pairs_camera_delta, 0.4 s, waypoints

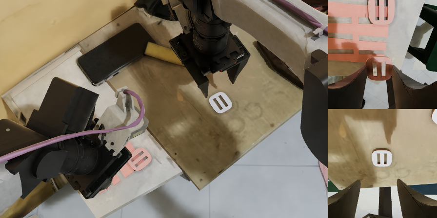R 99 -50 712, 5 39 92, 87 -46 15, 56. L -112 117 673, 38 19 91, 64 66 -40, 37. Camera 708, -9 -41 -91

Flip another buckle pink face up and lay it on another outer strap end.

R: position x=+10 y=+19 z=+28 rotation rx=-2.1 ry=+2.8 rz=-1.1 grip=-1 | L: position x=-8 y=+9 z=+15 rotation rx=+0.7 ry=-2.3 rz=+1.6 grip=-7
